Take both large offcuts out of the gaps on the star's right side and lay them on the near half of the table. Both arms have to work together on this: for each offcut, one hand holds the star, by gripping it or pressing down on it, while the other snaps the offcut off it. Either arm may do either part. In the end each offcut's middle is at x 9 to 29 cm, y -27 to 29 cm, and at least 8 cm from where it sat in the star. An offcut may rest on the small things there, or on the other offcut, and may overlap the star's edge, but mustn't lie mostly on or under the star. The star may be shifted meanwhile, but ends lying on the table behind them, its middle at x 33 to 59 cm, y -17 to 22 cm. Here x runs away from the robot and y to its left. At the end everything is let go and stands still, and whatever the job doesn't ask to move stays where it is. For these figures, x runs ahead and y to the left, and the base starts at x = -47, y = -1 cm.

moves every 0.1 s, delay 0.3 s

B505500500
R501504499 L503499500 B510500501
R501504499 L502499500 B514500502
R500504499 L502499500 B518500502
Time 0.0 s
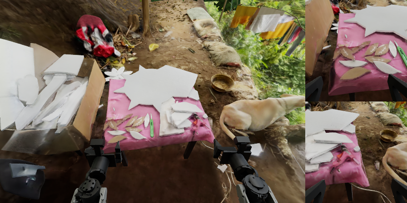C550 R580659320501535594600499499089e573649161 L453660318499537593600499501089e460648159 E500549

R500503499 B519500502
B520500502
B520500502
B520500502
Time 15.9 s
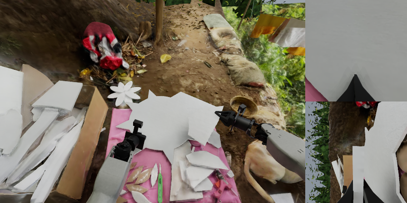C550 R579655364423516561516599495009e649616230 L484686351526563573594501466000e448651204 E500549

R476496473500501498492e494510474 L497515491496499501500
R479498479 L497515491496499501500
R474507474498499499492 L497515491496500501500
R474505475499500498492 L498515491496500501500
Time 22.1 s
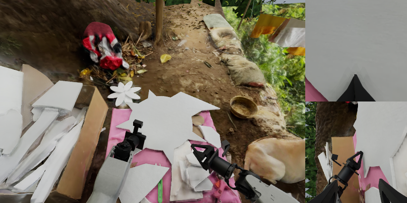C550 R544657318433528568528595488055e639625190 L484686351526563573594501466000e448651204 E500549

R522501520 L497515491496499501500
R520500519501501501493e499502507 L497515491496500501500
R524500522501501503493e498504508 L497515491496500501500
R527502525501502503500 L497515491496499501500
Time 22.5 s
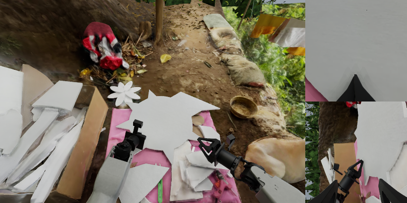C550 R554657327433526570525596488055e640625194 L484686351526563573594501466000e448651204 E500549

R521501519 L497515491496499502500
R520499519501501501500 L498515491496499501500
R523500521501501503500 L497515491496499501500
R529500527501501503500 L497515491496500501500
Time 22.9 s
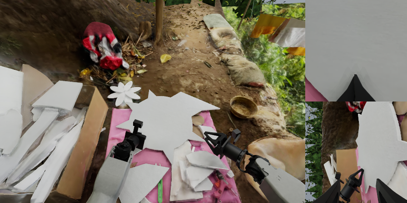C550 R561658334433523571522597489048e640626197 L484686351526563573594501466000e448651204 E500549

R521500519 L497515491496500501500
R521499520501501501494e493507509 L497515491496499501500
R524500522501501502494e490509510 L497515491496499501500
R528502526501503503500 L497515491496499501500
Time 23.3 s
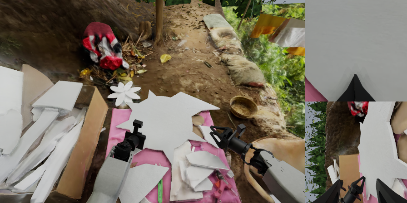C550 R571658343434520573518598490048e640627202 L484686351526563573594501466000e448651204 E500549

R519501519 L497515491496499501500
R519502518501501502500 L497515491496500501500
R523505521501500503500 L497515491496499501500
R530507527501502503500e490508521 L497515491496499501500
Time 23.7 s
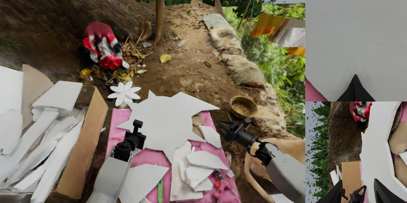C550 R580658351435517574516598491042e638629206 L484686351526563573594501466000e448651204 E500549

R521503520e490508514 L497515491496499501500
R517507518501501502500 L497515491496499501500
R519513518501500503500 L497515491496500501500
R527519523501501503500 L497515491495500501500
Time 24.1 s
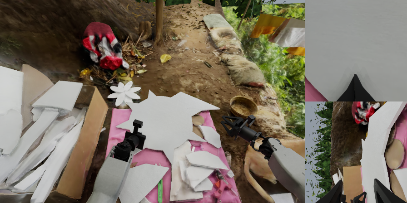C550 R590659360436514576512599492042e637630213 L484686351526563573594501466000e448651204 E500549

R519510517 L497515491496499501500
R516512516502500502496 L497515491496499501500
R516518516502499503496 L497515491496499501500
R522530519501501502500e496498532 L497515491496499501500
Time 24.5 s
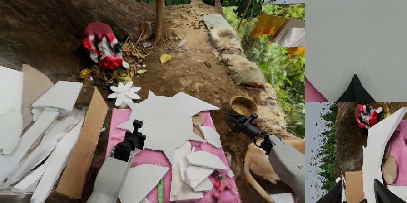C550 R597663366436510576508600494042e634632219 L484686351526563573594501466000e448651204 E500549

R516518515e501495523 L497515491496499501500
R512515516501500501500 L497515491496500501500
R513514518 L497515491496499501500
R512517520501501501500 L497515491496499501500
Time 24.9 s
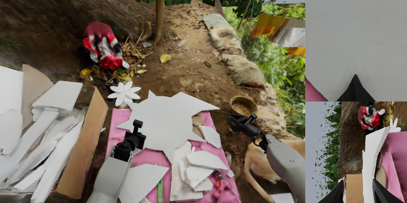C550 R603670371436505576503600497038e632632227 L484686351526563573594501466000e448651204 E500549

R504514516 L497515491496500501500
R500512511500500502500 L497515491495499501500
R498509509e498495516 L497515491496499501500
R497506507e501495513 L497515491496499501500
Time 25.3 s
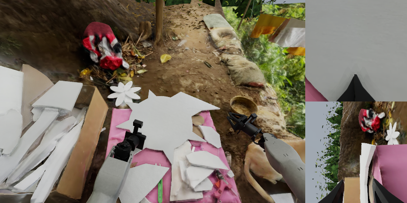C550 R609678378436502577502600499038e629632238 L484686351526563573594501466000e448651204 E500549

R499503508 L497515491496499501500
R502500508 L497515491496500501500
R499503507 L497515491496500501500
R496504506 L497515491496499501500
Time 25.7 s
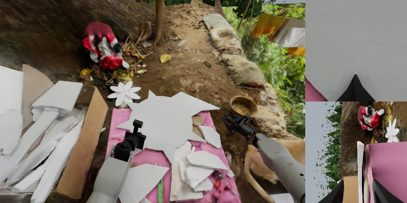C550 R605683380435502576500600498038e626631243 L484686351526563573594501466000e448651204 E500549

R494506505 L497515491496499501500
R496503503e501497507 L497515491495499501500
R499502502e503496505 L497515491495499501500
R502499501 L497515491496499501500
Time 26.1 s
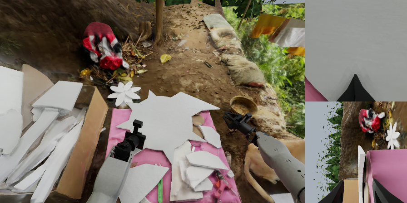C550 R606683383436501577501600499038e625631246 L484686351526563573594501466000e448651204 E500549

R506497502 L497515491496500501500
R504498501 L497515491496500501500
R502499501 L497515491496499502500
L497515491496499502500
